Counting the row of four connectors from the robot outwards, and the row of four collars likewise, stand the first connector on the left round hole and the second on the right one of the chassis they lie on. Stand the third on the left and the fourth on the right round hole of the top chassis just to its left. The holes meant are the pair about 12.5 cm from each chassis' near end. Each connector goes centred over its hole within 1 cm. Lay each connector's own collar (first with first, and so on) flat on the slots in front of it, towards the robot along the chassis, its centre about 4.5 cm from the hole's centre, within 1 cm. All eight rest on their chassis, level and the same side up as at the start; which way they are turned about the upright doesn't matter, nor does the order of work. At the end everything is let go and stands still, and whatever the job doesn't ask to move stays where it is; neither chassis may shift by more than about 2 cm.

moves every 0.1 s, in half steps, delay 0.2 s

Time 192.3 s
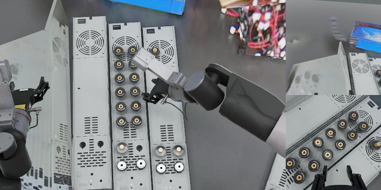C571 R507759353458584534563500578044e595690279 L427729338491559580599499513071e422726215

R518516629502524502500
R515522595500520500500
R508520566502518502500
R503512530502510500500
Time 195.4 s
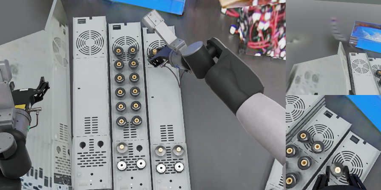C571 R511764373462582543575500566031e584692282 L427729338491559580599499513071e422726215

R505498361500472500490e592520449
R503504359500468500490e577520448
R495506360498468500490
R493504362498470498490
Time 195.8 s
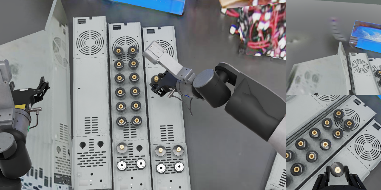C571 R511762346453581535559500580031e603694274 L427729338491559580599499513071e422726215

R483504365500472498490
R473506366500474500490
R463508389498480500490e508526477
R460512413498486498490e491532487
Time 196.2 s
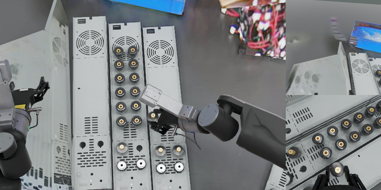C571 R507763318448582525542500591031e611695267 L427729338491559580599499513071e422726215

R459514446500494500490
R462518463
R480522480
R493524491
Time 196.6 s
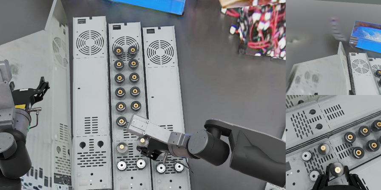C571 R499765306447582522537499593031e610700265 L427729338491559580599499513071e422726215

R500520500
R500516498
R498508498500500500514
R498504498500500500507
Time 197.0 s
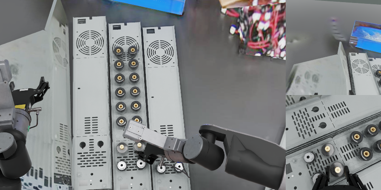C571 R499769305447582521537500593031e609702265 L427729338491559580599499513071e422726215

hold
hold
hold
hold
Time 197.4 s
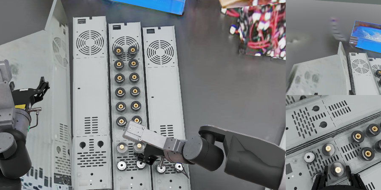C571 R498769305447582521537500593038e609702265 L427729338491559580599499513071e422726215

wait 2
R502476502
R502452502
R531428509
R561418512
R602440520502500500516
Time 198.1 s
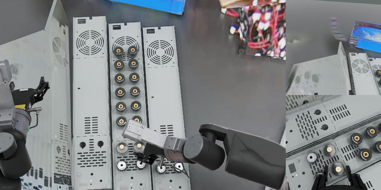C571 R500762304446582520536501593038e613698263 L427729338491559580599499513071e422726215

R627464524502500500516
R641488525502504498527
R635496523502504498519
R602500516500502496511
